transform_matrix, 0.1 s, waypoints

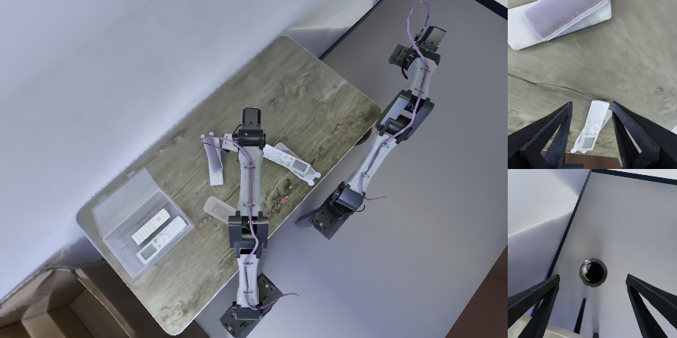R 175 -852 117, 18 -62 -76, -96 -27 -1, 88. L 369 -147 108, 21 -12 -97, 53 -82 21, 53. Camera 137 68 990, 18 -19 -96, -72 -69 0
right matrix: 0.198 -0.964 0.177 0.175 -0.736 -0.265 -0.623 -0.852 0.647 -0.007 -0.762 0.117; gripper: 0.088
left matrix: 0.822 0.530 0.205 0.369 0.559 -0.821 -0.116 -0.147 0.107 0.210 -0.972 0.108; gripper: 0.053

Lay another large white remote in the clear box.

right matrix: 0.198 -0.964 0.179 0.175 -0.729 -0.267 -0.630 -0.852 0.655 -0.006 -0.756 0.117
left matrix: 0.925 0.327 0.192 0.268 0.350 -0.931 -0.104 -0.231 0.145 0.164 -0.976 0.093; gripper: 0.052
